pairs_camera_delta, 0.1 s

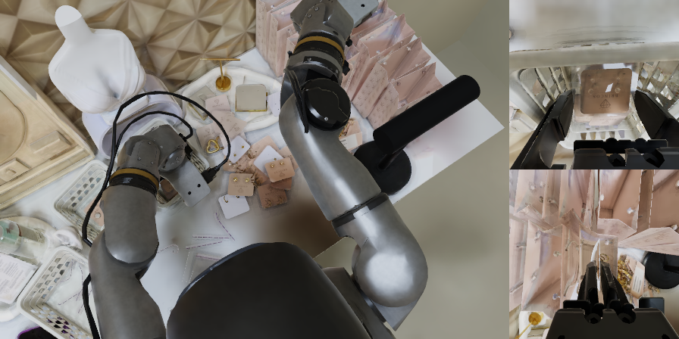R 148 -205 710, 37 5 93, 62 73 -29, 5. L -163 4 755, -16 23 96, -74 62 -27, 67. Camera 743, 0 -34 -94

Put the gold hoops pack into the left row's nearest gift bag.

R: grip=-5 | L: position x=-1 y=+0 z=+0 rotation rx=+0.0 ry=-0.2 rz=-0.1 grip=+1
